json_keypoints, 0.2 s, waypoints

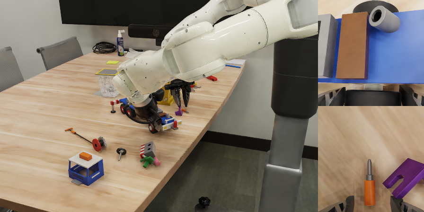R 399 -147 28, -21 15 -97, 56 83 1, 26. L 436 90 29, -9 -51 -86, -82 53 -23, 46. Camera 47 1043 529, 33 -86 -38, -93 -36 -1
{"right": {"points": [425.1, -164.8, 143.6, 386.5, -166.1, 27.6, 412.4, -127.4, 27.9]}, "left": {"points": [446.8, 150.9, 132.2, 408.8, 107.4, 21.9, 463.2, 72.6, 36.8]}}

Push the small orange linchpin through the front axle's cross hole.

{"right": {"points": [423.4, -163.7, 133.3, 385.0, -165.0, 17.3, 410.7, -126.7, 17.5]}, "left": {"points": [447.6, 151.7, 132.2, 414.9, 105.1, 23.3, 459.1, 77.0, 35.3]}}
